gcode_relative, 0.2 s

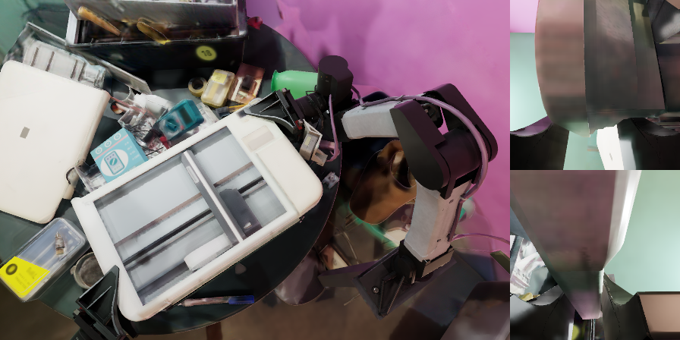R 446 -174 136, 15 99 -1, 6 0 100, 21. L 294 205 132, 36 -93 -4, -5 3 -100, 42. Camera 150 7 764, 28 -18 -94, -53 -85 1

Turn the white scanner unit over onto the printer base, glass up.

T1 G91 G1 X-0.3 Y0.8 Z-4.9 A0.0 B0.1 C0.0 S0.0
T2 G91 G1 X-0.1 Y0.1 Z-4.3 A0.1 B0.1 C0.1 S0.0
